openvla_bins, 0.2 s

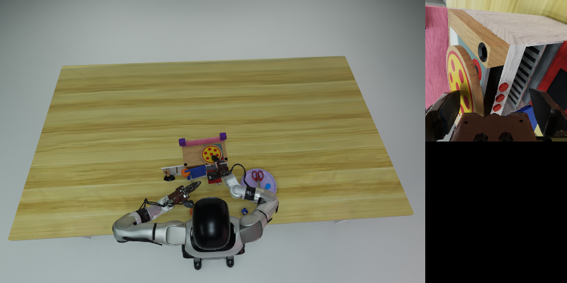R 15 111 1197, -39 -38 84, 28 82 50, 78. L -61 179 1021, 85 -52 9, 0 -16 -99, 45. Camera 1299, -1 -46 -89

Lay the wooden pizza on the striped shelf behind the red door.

131 135 124 128 128 128 251 128 128 128 128 128 128 148
